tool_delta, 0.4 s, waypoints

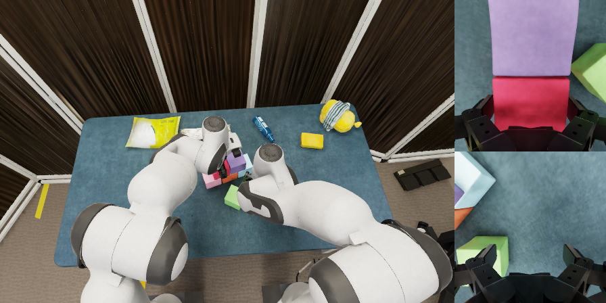R 112 1020 353, 0 100 0, 91 0 -42, 85. L -54 1015 453, -1 100 0, 35 1 -94, 84. Camera 1129, -2 89 46, 100 2 0

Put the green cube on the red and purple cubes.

R500500500500500500501 L492506464500500500501
